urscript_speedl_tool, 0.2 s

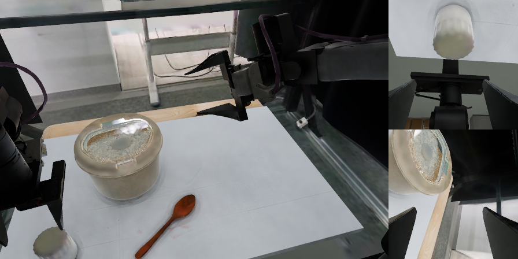R 6 297 465, -95 22 -24, -30 -87 39, 86. L -286 422 223, 1 100 -3, 95 -1 33, 86. Camera 552, 0 65 76, 100 0 0

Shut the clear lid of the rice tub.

speedl(in_tool([0.000, 0.000, 0.000, 0.00, 0.00, 0.00]), a=5) # right
rq_move(0) # right
speedl(in_tool([-0.001, 0.000, 0.002, 0.00, 0.02, 0.01]), a=5) # left
rq_move(0) # left
